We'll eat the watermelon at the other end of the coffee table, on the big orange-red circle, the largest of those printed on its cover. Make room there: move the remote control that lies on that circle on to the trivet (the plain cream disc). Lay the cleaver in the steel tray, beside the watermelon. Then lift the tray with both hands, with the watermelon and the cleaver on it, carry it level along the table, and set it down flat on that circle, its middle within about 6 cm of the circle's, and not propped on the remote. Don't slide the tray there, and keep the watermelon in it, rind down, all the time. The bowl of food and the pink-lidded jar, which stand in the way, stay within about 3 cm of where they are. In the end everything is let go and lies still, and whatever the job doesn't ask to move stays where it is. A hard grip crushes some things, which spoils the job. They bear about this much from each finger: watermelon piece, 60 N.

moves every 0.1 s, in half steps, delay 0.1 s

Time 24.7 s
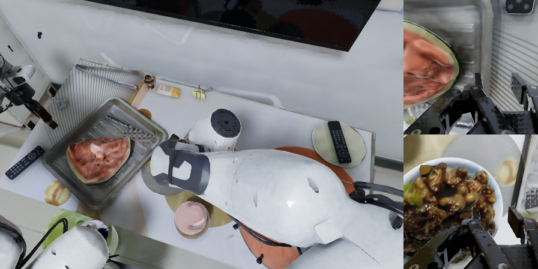C562 R481711342467593518419463545040e535577251 L368718374537588471430547554041e383599297

R437502488503508504500
R435502489503508506500
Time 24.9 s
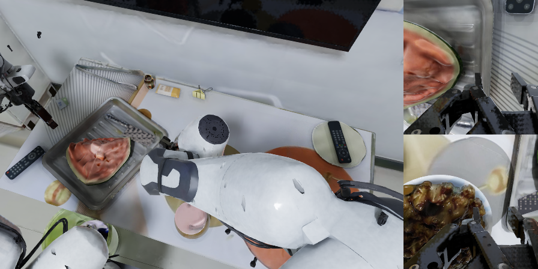C562 R474711340466592520421461547040e533578251 L369718374537588471430547554041e383599297

R437504490503508506500
R439510488505508503500
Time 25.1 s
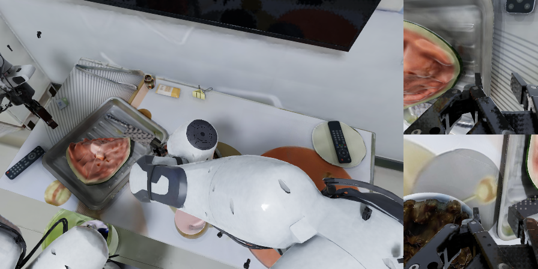C562 R465711339465591522423458549040e531579252 L369718374538588471430547554041e383599297

R446514491505508503500
R466512494502506502500
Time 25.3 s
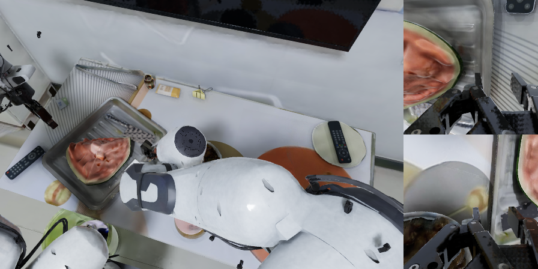C562 R460711338464590524425457550040e529580253 L369718374538588471430547554041e383599297

R477514498500504502500
R480512499500504502500
